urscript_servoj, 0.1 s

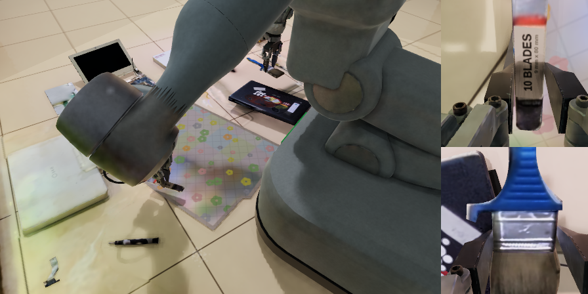R joints -11 22 -66 89 120 -37 29, 332 -397 115, -1 5 -100, -13 -99 -5, 50. L joints 41 -33 36 -93 -120 29 -52, 298 296 64, -1 -1 -100, 26 -97 1, 22. Camera -158 628 775, 41 -56 -72, -81 -59 0
servoj([-0.1926, 0.3801, -1.1598, 1.5478, 2.0919, -0.6476, 0.5091]) # right
rq_move(130) # right
servoj([0.7089, -0.5844, 0.6230, -1.6225, -2.0939, 0.5096, -0.9100]) # left
rq_move(199) # left

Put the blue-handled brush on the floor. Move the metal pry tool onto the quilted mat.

servoj([-0.1771, 0.4432, -1.1619, 1.3545, 1.9991, -0.7106, 0.3973]) # right
rq_move(234) # right
servoj([0.6862, -0.5291, 0.6345, -1.5465, -1.9937, 0.6274, -0.7624]) # left
rq_move(255) # left
